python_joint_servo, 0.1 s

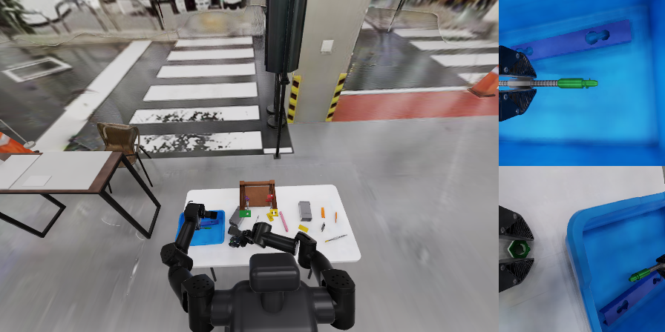R joints -49 -2 82 -67 -37 39 11, 413 196 21, 17 58 -80, 96 -28 0, 22. L joints -46 38 -45 -54 -42 4 -81, 508 424 60, -5 15 -99, -100 5 6, 13. Camera -84 47 1376, 65 1 -76, -2 -100 -3
right.servo_j([-0.856, -0.041, 1.429, -1.163, -0.645, 0.682, 0.190])
right.gripper.move(0.022)
left.servo_j([-0.803, 0.660, -0.788, -0.950, -0.739, 0.077, -1.411])
left.gripper.move(0.013)

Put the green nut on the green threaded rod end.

right.servo_j([-0.878, -0.084, 1.403, -1.277, -0.679, 0.754, 0.162])
right.gripper.move(0.000)
left.gripper.move(0.000)
